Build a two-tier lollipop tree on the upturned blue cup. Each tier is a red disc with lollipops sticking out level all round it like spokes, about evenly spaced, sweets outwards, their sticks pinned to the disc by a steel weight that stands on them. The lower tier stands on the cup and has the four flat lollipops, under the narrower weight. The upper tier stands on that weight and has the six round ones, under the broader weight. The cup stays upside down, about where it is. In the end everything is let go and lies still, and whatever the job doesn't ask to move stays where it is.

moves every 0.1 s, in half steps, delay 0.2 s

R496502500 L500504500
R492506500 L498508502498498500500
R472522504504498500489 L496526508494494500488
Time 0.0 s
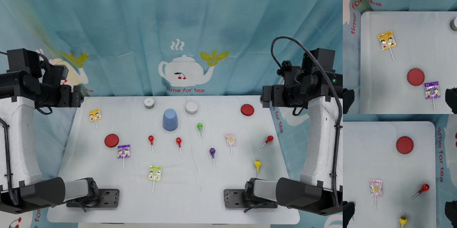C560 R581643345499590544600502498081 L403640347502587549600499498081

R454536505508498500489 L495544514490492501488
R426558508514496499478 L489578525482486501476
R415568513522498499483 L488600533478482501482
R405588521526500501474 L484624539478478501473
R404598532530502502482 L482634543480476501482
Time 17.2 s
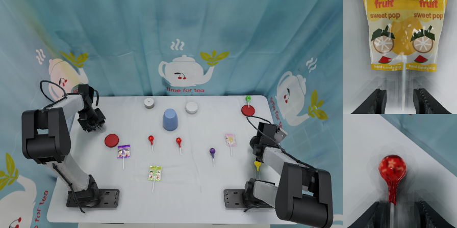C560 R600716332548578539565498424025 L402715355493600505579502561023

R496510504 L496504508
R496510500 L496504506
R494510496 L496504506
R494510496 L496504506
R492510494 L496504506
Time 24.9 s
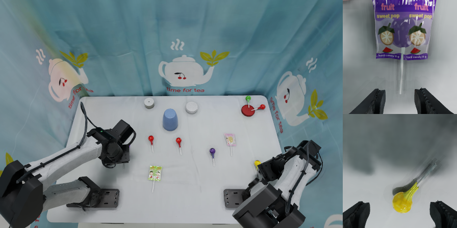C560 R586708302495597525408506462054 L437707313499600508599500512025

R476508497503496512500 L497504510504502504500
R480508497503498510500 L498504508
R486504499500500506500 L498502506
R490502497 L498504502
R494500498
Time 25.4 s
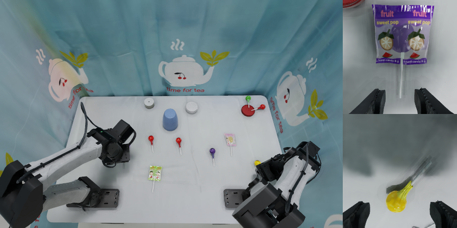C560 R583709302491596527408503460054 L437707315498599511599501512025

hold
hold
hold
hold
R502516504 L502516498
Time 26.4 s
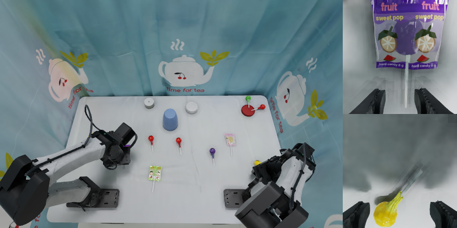C560 R581715302487596525408498461054 L436714313496600508599504510025

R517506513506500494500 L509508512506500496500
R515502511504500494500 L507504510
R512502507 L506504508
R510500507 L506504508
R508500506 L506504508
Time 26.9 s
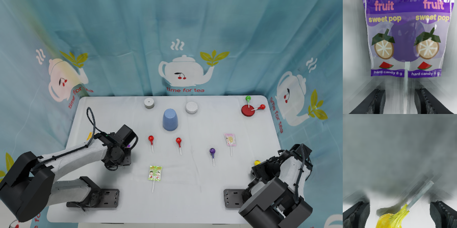C560 R582717303489596526408500461054 L436716313496600509599503510026

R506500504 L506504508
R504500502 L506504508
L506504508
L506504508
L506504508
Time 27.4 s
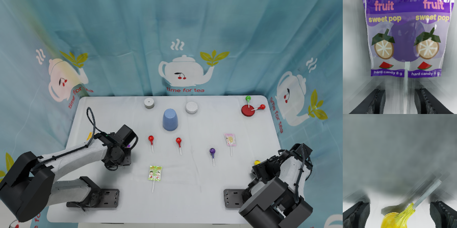C560 R583717304490596527408502461054 L436716313496600509599503510026

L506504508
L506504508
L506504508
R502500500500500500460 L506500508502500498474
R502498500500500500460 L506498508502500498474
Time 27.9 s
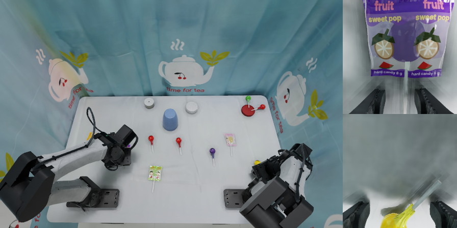C560 R583717304490596527408501461054 L436716313496600509599503510026

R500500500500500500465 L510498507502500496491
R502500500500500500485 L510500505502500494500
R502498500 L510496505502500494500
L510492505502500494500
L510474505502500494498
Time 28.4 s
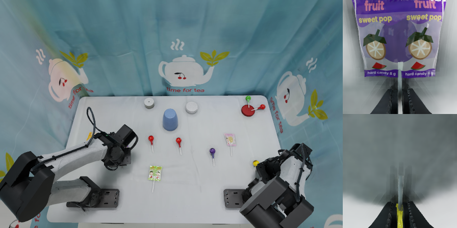C560 R583717304490596527408501461004 L436716314495599509599504510003

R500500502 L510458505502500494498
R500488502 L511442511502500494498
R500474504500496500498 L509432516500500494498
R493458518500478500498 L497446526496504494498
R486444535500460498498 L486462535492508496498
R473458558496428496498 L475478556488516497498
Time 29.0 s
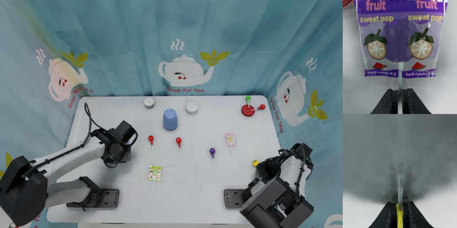C560 R582716304489596526408501460004 L437709316497599511600502509003

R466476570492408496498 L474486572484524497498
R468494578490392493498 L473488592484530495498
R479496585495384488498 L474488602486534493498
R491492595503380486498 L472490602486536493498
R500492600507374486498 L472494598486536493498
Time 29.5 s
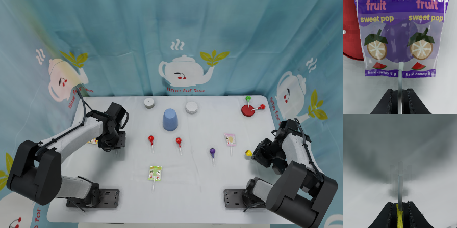C560 R576710316478597512442497419004 L430707330496600503600504503003

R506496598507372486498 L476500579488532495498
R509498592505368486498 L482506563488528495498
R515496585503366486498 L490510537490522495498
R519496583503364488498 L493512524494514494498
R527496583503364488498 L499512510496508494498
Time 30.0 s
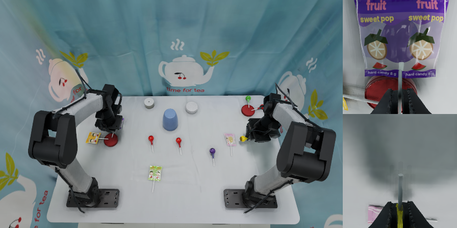C560 R576710337480598499516502401004 L423709348495600496599504486003

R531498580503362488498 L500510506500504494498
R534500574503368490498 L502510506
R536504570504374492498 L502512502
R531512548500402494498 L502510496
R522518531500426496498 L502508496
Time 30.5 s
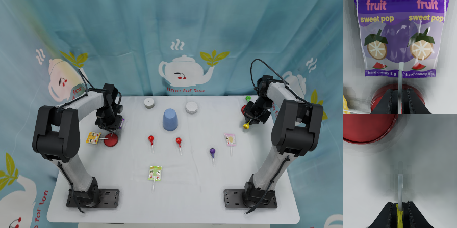C560 R582710357491599493582504444004 L422711349495600494598503480003

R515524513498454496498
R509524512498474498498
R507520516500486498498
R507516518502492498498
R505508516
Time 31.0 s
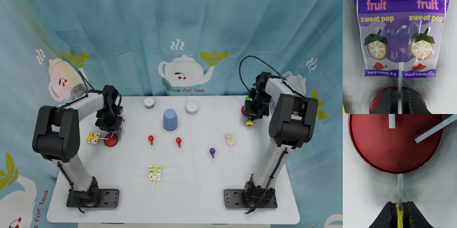C560 R585714362495599489598503478004 L422713349496600494598503480003

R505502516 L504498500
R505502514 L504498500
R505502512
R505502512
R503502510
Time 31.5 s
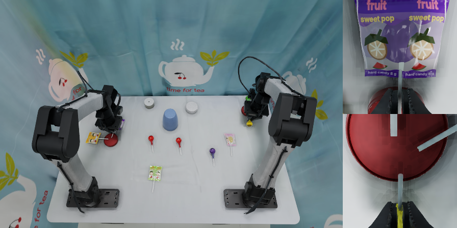C560 R586714363496599490598502480004 L423713349498600494598501481003

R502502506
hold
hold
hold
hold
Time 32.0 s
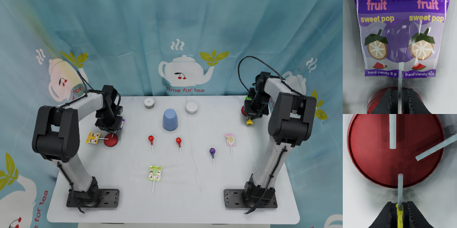C560 R586715364496600491598502480004 L423713349498600494598501481003

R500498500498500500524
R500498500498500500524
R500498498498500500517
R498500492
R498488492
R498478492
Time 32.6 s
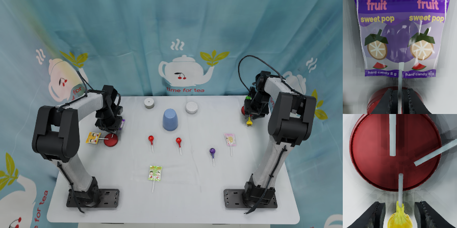C560 R586714365497600492598502480026 L423713348498600493598501481003

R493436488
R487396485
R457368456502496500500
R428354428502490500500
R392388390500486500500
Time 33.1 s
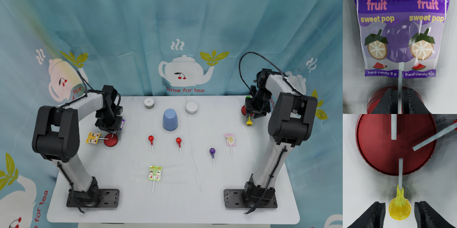C560 R585706363496599489598502481026 L423713348498600493598501481003

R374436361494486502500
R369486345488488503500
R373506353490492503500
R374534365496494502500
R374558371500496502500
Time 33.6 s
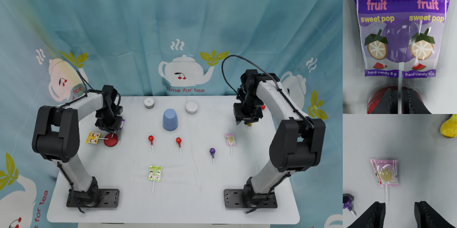C560 R564692343499599489600501496026 L423712349498600493598501481003

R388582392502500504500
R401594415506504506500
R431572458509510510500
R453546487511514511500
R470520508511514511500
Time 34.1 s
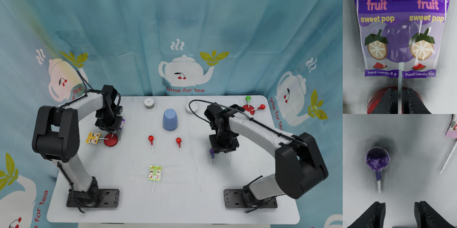C560 R541707315505598483599496510026 L423712349498600494598501481003

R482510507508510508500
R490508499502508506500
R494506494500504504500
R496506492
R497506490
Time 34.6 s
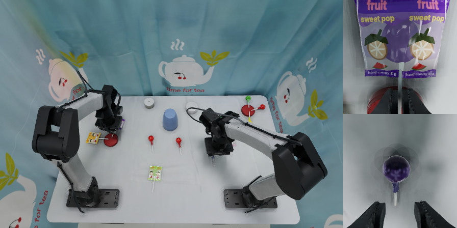C560 R538709318501599488600500505026 L423712349498600494598501481003

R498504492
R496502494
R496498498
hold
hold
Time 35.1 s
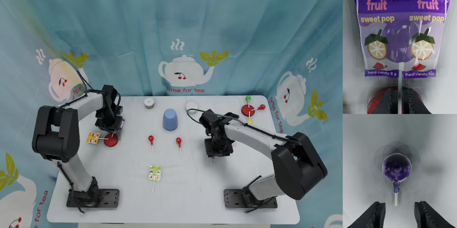C560 R538710316500599487600500504026 L423712349498600494598501481003

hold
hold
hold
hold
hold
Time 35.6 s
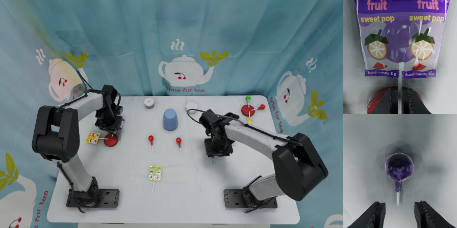C560 R538709316499599488600501504026 L423712349498600494598501481003

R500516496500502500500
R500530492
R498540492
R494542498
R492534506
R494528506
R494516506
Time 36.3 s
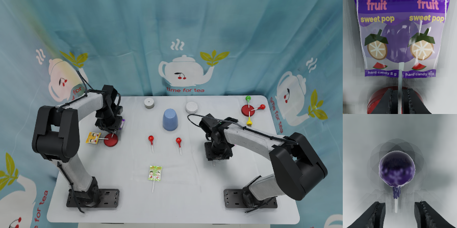C560 R538715314500599487600501503026 L423712349498600494598501481003

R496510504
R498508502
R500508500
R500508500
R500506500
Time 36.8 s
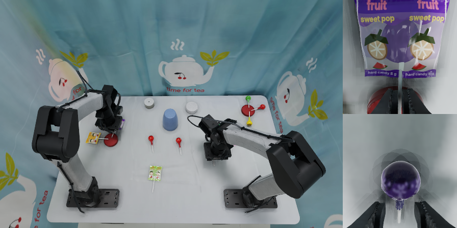C560 R537716315499599489600502503026 L423712349498600494598501481003

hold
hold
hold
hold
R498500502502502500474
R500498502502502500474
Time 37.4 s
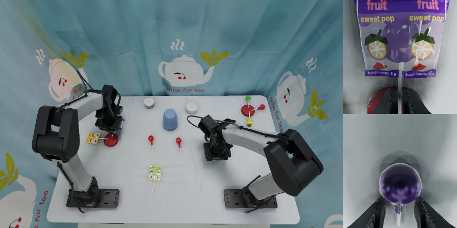C560 R538717315499599488600501503026 L423712349498600494598501481003

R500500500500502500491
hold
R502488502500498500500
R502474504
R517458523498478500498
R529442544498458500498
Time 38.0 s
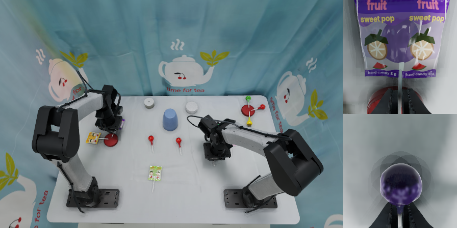C560 R537717315499599487600501502003 L423712349498600494598501481003

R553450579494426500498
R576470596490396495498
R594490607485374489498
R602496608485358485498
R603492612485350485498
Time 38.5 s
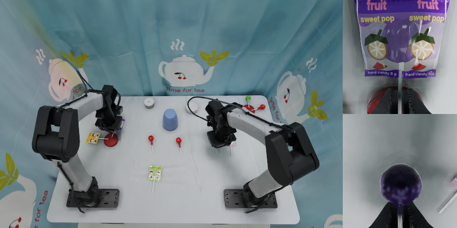C560 R544710329501599486595503531003 L423712349498600494598501481003

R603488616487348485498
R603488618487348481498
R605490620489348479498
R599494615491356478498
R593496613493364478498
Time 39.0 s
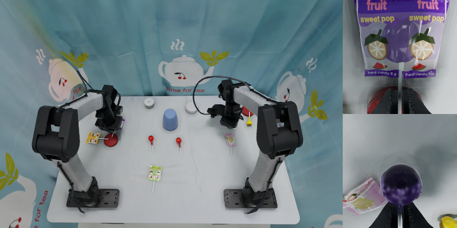C560 R563710357521597491535501594003 L423712349498600494598501481003

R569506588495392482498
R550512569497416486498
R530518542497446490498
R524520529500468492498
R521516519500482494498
